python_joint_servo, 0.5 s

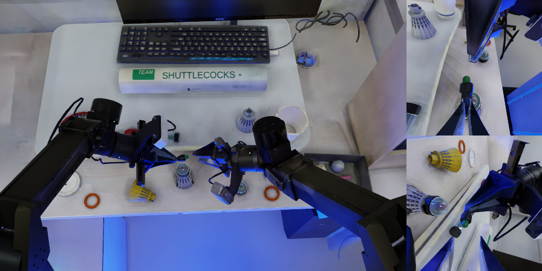R joints 26 95 50 14 -44 -114, 334 -1 136, 23 89 -39, 12 37 92, 28. L joints -13 105 74 -40 55 61, 338 69 114, -6 -85 -53, -99 -4 16, 7. Camera 14 5 909, 43 -2 -90, -5 -100 -1
right.servo_j([0.461, 1.658, 0.877, 0.249, -0.759, -1.993])
right.gripper.move(0.028)
left.servo_j([-0.221, 1.831, 1.283, -0.707, 0.962, 1.066])
left.gripper.move(0.007)

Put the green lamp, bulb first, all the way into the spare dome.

right.servo_j([0.693, 1.308, 0.557, 0.046, 0.024, -2.505])
right.gripper.move(0.052)
left.servo_j([-0.221, 1.831, 1.283, -0.706, 0.962, 1.066])
left.gripper.move(0.000)
